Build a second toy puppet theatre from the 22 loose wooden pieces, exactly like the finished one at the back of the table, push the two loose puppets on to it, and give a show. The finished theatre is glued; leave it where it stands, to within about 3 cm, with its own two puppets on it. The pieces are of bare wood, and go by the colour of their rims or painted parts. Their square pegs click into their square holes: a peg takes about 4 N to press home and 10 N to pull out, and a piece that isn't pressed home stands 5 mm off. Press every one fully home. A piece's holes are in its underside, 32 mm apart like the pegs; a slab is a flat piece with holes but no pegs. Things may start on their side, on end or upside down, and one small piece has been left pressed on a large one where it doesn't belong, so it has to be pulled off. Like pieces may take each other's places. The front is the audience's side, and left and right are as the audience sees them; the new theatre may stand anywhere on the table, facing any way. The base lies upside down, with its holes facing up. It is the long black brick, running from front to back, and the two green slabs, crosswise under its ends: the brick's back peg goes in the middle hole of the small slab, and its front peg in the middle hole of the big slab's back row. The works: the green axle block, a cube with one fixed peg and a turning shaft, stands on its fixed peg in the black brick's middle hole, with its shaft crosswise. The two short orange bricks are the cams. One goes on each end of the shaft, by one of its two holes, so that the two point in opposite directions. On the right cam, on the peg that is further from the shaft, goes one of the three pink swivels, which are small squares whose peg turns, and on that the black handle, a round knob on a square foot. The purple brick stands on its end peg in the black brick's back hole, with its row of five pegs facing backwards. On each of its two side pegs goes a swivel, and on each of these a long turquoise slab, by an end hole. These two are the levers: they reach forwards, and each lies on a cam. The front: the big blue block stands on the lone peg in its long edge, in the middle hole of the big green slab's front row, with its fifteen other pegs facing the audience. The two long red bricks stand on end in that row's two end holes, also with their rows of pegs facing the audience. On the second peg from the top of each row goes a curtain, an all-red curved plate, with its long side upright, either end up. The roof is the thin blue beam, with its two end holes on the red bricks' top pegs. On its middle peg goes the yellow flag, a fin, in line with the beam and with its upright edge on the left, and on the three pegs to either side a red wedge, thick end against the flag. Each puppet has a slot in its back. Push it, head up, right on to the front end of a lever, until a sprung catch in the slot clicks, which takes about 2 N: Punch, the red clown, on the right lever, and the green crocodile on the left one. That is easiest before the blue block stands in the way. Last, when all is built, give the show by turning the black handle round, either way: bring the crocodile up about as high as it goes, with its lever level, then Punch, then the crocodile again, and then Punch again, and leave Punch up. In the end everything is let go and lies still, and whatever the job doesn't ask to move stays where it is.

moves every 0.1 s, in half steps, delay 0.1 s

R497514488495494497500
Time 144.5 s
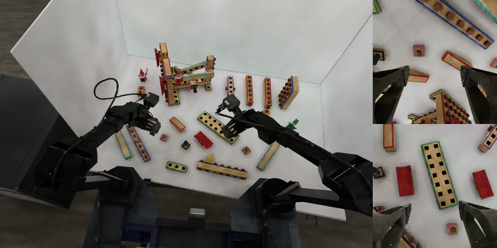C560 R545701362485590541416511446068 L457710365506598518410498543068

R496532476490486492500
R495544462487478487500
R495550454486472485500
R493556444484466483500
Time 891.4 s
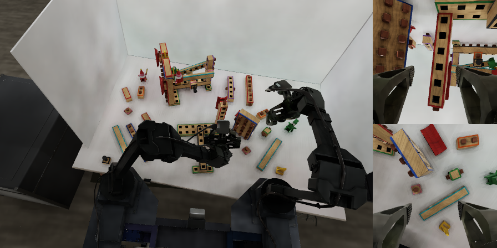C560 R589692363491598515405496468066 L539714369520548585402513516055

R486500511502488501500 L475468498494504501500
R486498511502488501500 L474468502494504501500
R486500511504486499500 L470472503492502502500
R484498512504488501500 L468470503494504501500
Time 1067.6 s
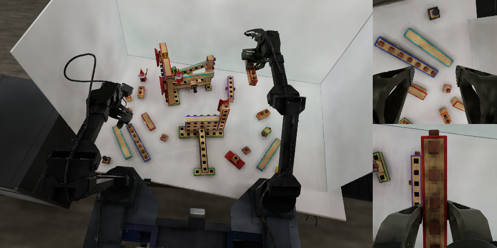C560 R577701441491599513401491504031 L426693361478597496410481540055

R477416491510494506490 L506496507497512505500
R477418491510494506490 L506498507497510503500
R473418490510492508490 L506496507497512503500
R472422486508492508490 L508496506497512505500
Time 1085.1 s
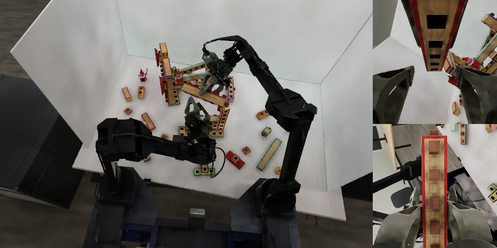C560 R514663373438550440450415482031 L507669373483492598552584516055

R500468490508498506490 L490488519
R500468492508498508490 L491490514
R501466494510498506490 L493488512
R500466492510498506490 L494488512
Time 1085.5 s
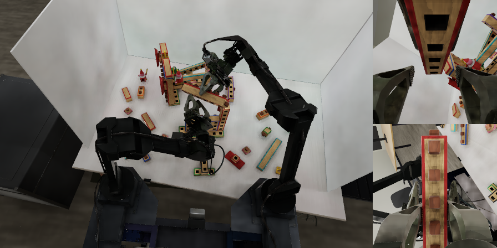C560 R514663373438550440450415482031 L506669376483492598552584516055

R502468491508498506490 L493486512
R500466492510498508490 L494486510
R500466492510498506490 L494486510
R502466491508498506490 L496486509
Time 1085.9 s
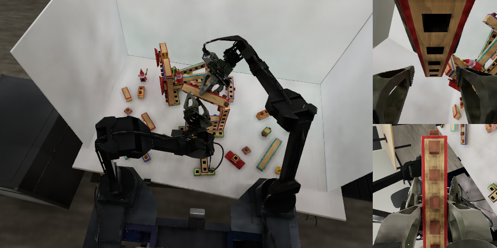C560 R514663373438550440450415482031 L506669378483492598552584516055

R502468491508498506490 L496486509
R500466492508496506490 L496486509
R500468490508498506490 L496486509
R500466492510498506490 L494484510
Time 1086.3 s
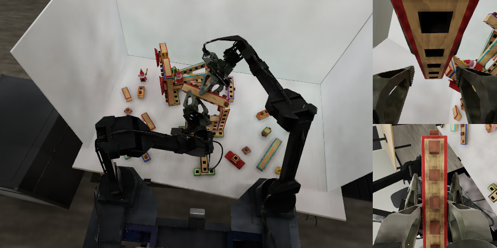C560 R514663373438550440450415482031 L505669380483492598552584516055

R500468492510498508490 L496484509
R500468492508498506490 L497484507
R500466492508498508490 L498484509
R500466492508496508490 L498482509
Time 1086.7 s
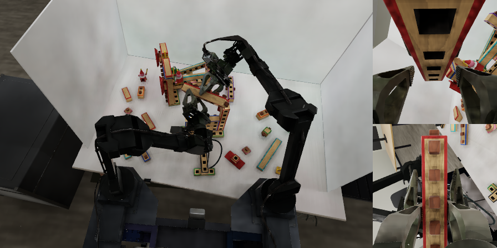C560 R514663373438550440450415482031 L505669382483492598551584516055

R500466492510498508490 L498480511
R500468492508498506490 L499482506
R500468492508498506490 L499482502
R503468493510498506490 L500482500
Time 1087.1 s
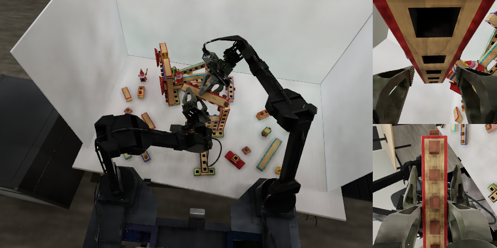C560 R514663373438550440450415482031 L504669383483492598551584515055

R500468492508498506490 L502482500
R500466492510498508490 L500484500
R500468490508498508490 L500482498
R502466491508498506490 L500482498
R500466490508496506490 L500482500
R500466492510498508490 L498482499
R500466492510498508490 L500484498
R500468492508498506490 L500482498
R502466491508498506490 L500484498
R502466491508496506490 L500484500
R500466490510496508490 L500484500
R500466492510498506490 L500482500
R500466492510498508490 L500484500
R500468492508498508490 L498484499
R500468492508498506490 L501484498
R500466492508498506490 L500484500
R500466492510498506490 L500484498
R500466492510498508490 L500484498
R502466491510496506490 L498484499
R500466492508498506490 L500484500
R500466492510498508490 L500482498
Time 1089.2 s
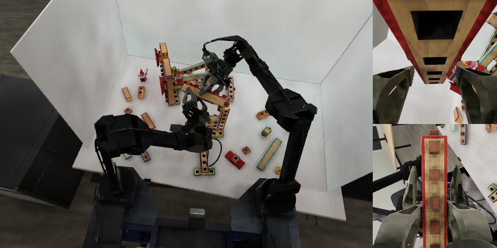C560 R514663373438550440450415482031 L504668383483492598551584516055

R500466492510498508490 L501486498
R500466492508498506490 L500488500
R500466492508498506490 L500488498
R500466492508496508490 L500488498503500497460
R501466494510498508490 L498488500503498497460
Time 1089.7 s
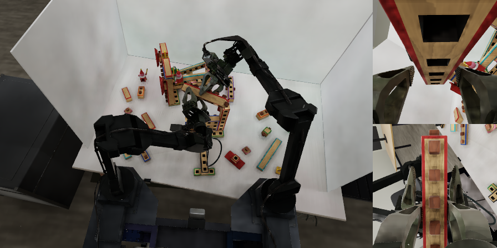C560 R514663373438550440450415482031 L504668383483492598551584516048

R502466491508498506490 L500488500503498497460
R500468492510498506490 L500488500501500498469
R502470491510498506490 L502490500502500500469
R503468493510498506490 L500490500501500498469
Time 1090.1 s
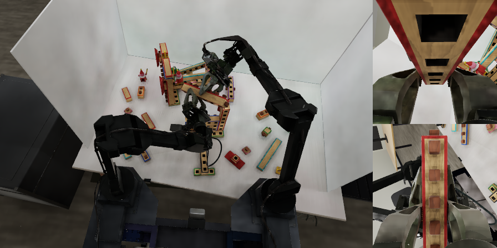C560 R514663373437550440450415482031 L504668383483492598552584516032

R502468491508496506490 L502488500
R502468491510498506490 L500488500
R502468491510498506490 L502490500
R502468491510498506490 L502488500
R502468491510498506490 L502490500
R502468491510496506490 L500490500
R502468491510498506490 L500488500
R502468491510498506490 L500490500
R503468493510498506490 L502488500
R502468491510498506490 L500488500
R502468491508498506490 L500488500
R502468491510498506490 L502490500
R504468493510498506490 L502490500
R503470493508498506490 L498488499
R502468491510496506490 L500490498
R502468491510496506490 L502490500
R503470493510498506490 L500488500
R503468493510498506490 L500490498
R503468493510498506490 L500490500
R503470493508498506490 L502488500
R502468491510498506490 L500490498
R503468493510498506490 L500488500
R500468492510498506490 L501490498
R502466491510498506490 L500490500
R502468491510496506490 L502488500
R504468491508498506525 L500488498
R502468491510498506525 L500488498
R502468491510498506521 L500490498
R502468491510498506500 L500490500
R502470491508498506500 L500488500
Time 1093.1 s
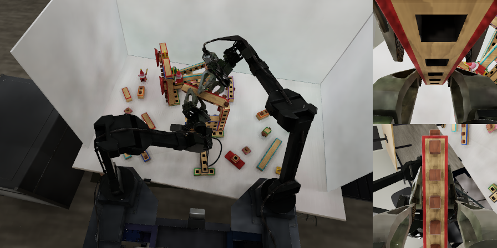C560 R514662373437550440450415482054 L504668383483492598552584516032

R502468491508498506500 L500492500
R502468491510498506500 L500488500
R502468491510498506500 L500490500
R502470491508498506500 L500490500
R510464500508498506500 L500490500
R520462508508498506500 L500492500
R524460517508500506500 L500492500
R526462523505502505500 L500492498
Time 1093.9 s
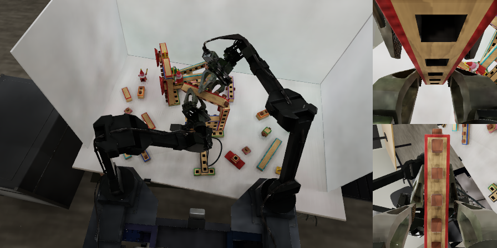C560 R515661373438550440451415481055 L504667383483492598552584516032

R523468521505504505500 L500492500
R526448523505502505500 L502466500
R529428526507500504500 L502442500
R531428519509504504500 L496452501497496497490
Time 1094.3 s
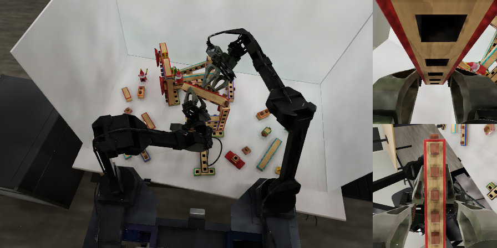C560 R518657377437550441450415482055 L504665383483492598551584516032

R531438511511508502500 L490472502495492495490
R528444504510510500500 L488492503491492496490
R526442498514510499500 L487492505488492494490
R526440496516508498500 L485490506488492494490
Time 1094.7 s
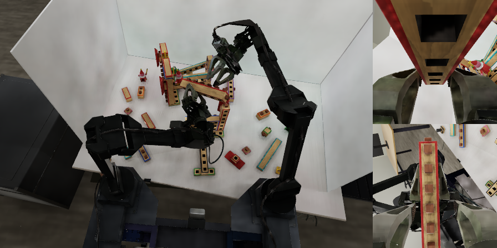C560 R522652380436552444447417484055 L503662384479496598552584514032

R528450498516510496500 L486502503489492496490
R530464497514512497500 L486516503487490497490
R530470497514514497500 L488524503486490495490
R532476497511514495500 L490528502485490497490
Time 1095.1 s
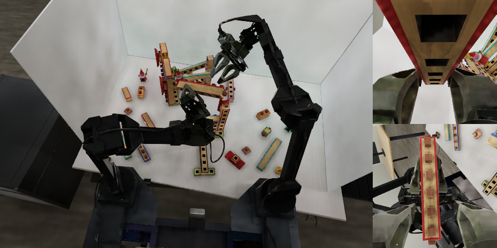C560 R525649381435556449442420485055 L500664384474505596553584510032

R532478497511514495500 L490532502485490499490
R527476494509510496500 L494524501490494500490
R527478494511512495500 L492526500489494498490
R534480494511514495500 L492528500487492497490
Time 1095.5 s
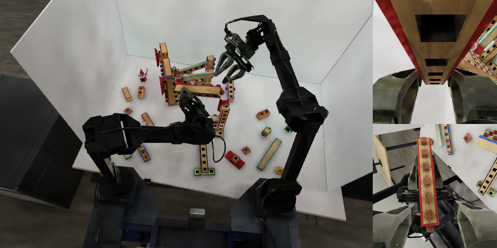C560 R529650381434560455438423488055 L498668384469512594554584507032

R536482494513514493500 L491532498485490497490
R538484495513516493500 L489534498483488498490
R534484494513514493500 L491530498485490497490
R535484492513512493500 L491530496485490497490
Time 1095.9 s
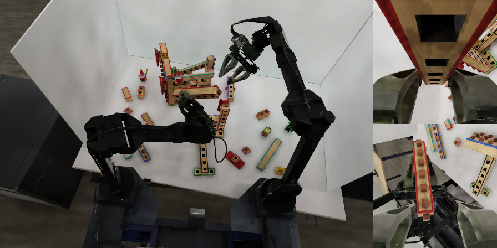C560 R533651382434565463432427492055 L496674383464522591556583503032

R537486491513512493500 L491530496485490497490
R539488493513514493500 L490532494485490495490
R541488492513514493500 L492530494485490495490
R537488491513512493500 L492532494485490495490
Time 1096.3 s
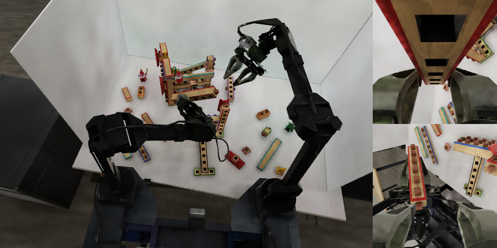C560 R539653381436570470427432496055 L494679382459531586559581499032

R537490491512512491500 L494530493486492495490
R534490488512510491500 L494528493487492497490
R536490487513512493500 L498528490487492497490
R538492489513512493500 L498526490486490495490
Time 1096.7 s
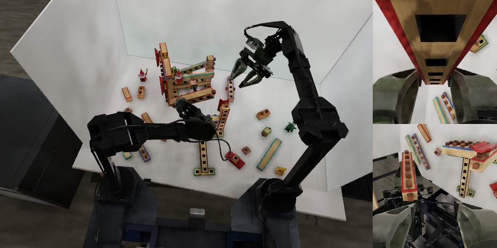C560 R544655381438575476423437499055 L493684380456539581561579495032

R539494491510512491500 L496528491485490495490
R533490490511508493500 L496524493487494497490
R532492488511508493500 L496522493489494496490
R532494486511508493500 L498522490489494496490
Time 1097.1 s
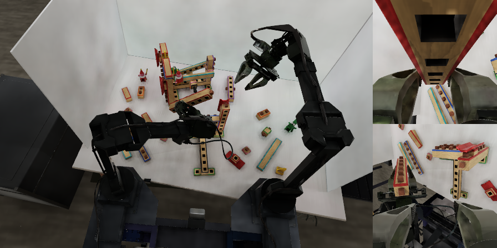C560 R549657380441579482419441503055 L492688378453546575564577493032

R534496486510508491500 L498524490487492497490
R536496487510508491500 L498524490487492497490
R536496487510510491500 L499524488486492495490
R536498486510510491500 L499524488489492496490
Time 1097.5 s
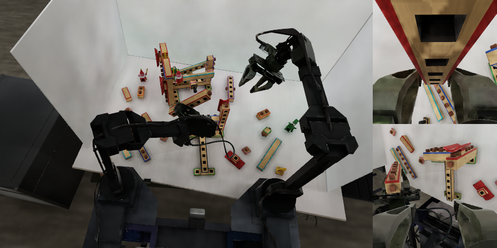C560 R554659378445583487416445506055 L491692376451553569566574490032

R528494489509506494500 L500518492491494498490
R526494488509506494500 L502516491491494498490
R527494485508506492500 L502518491491494496490
R534498486510508489500 L502520489489492496490
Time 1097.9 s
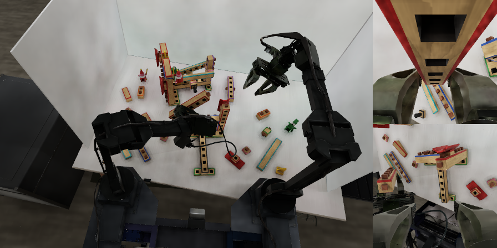C560 R558661377449585491414449509055 L491695374450558564569572489032

R535498484510508489500 L503522487488492494490
R536498486510508491500 L503520487488494494490
R535500484508508492500 L501520487488494494490
R532498486508506492500 L502518489491494496490
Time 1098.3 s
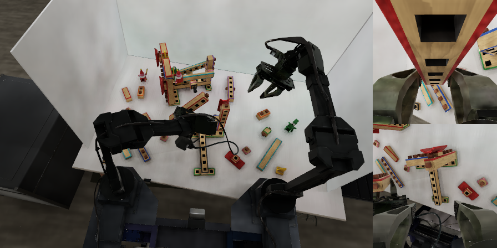C560 R563663375454588496412454512055 L491698372449563558572569488032

R529500485508506492500 L504518489489494496490
R531502484506506492500 L504518489489492496490
R533500484508508492500 L505518486488494494490
R535500484508508490500 L507518486490494494490
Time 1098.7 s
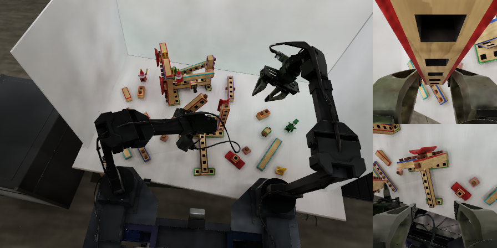C560 R567665372458591499410459515055 L491701370448568552574566487032

R533500482508506490500 L507516486490494494490
R533504482508506490500 L504518489491492496490
R532502480508506490500 L505518486488492494490
R524498486506506492500 L504512491493494496490
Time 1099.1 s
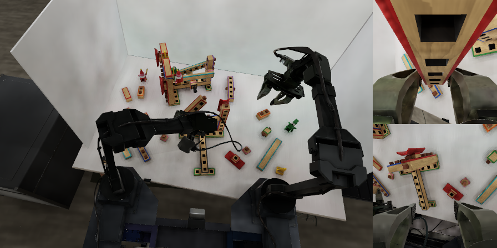C560 R572668370464593503409464518055 L491703367449572546577563486032

R524498486506504492500 L506512490493496496490
R527502483506506492500 L506514488491494496490
R532504480506508492500 L507514488490494494490
R532504480506506490500 L507516486490494494490
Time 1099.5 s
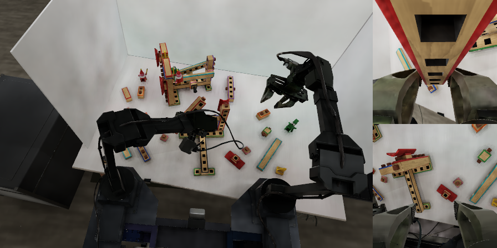C560 R576670368468595505408468521055 L492705365449576541579560486032

R532504480506506490500 L507514486490492494490
R532506480506506490500 L509516484489494496490
R532506480506506490500 L507516486489492496490
R527504483506504490500 L506514488491494496490
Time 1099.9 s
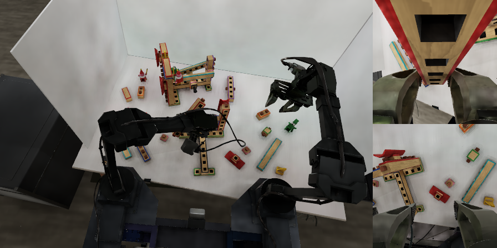C560 R581672364474596508407473524055 L493708363450579535581557487032

R525502484506504490500 L507512488492494494490
R526504481504504491500 L509512486490494494490
R530504479506506490500 L511514485490494494490
R531508476506506488500 L511512487490494494490
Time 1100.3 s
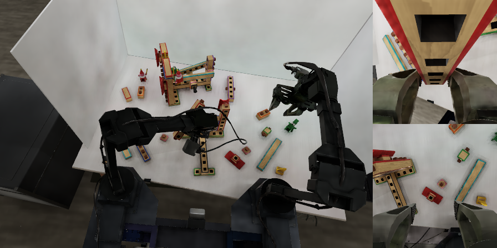C560 R584674362479597510406477526055 L494709361451582529583554487032

R530508479504506489500 L511512485490494494490
R530508479504504489500 L511512485490492494490
R528508479504504491500 L511514485490492494490
R526506481504504491500 L509512488490494494490
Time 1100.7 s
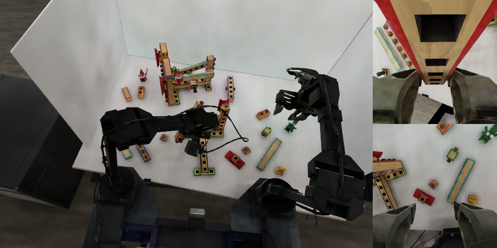C560 R589676358486598512406483528055 L496711358453585523586550488032

R526506480504504491500 L509510488490494494490
R526508478504504491500 L511510485490492494490
R528508477504506491500 L515510486492492494490
R528508477504506489500 L515510484492492492490
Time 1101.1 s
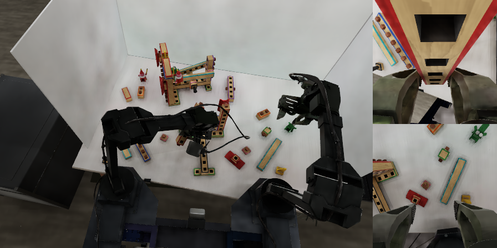C560 R592678355491599513406487530055 L497713356455588517588547489032

R528508477504504489500 L515510484490492492490
R528510477504504489500 L515510484490492492490
R529510475504504489500 L515510484490492492490
R523506482504504491500 L512508489493494496490
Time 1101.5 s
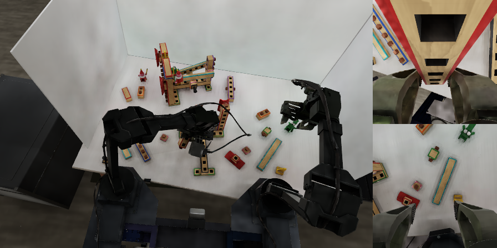C560 R596681351498599514406493532055 L499714353458590511590543491032

R520508481502504491500 L517508486490492492490
R522508480502504489500 L522508480488490491490
R527512473502504489500 L526510478487488489490
R527510475504504489500 L528510477487488487490
